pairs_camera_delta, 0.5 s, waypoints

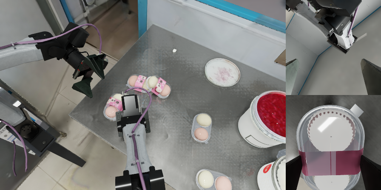R -39 151 796, -5 10 99, 99 -12 6, 79. L -157 -32 611, 75 66 -6, 56 -68 -48, 87. Camera 823, 0 -49 -87

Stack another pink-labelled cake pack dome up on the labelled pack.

R: position x=-6 y=-50 z=-84 rotation rx=+28.4 ry=-6.1 rz=-16.1 grip=-6 | L: position x=+0 y=+0 z=+0 rotation rx=+0.1 ry=-0.1 rz=+0.0
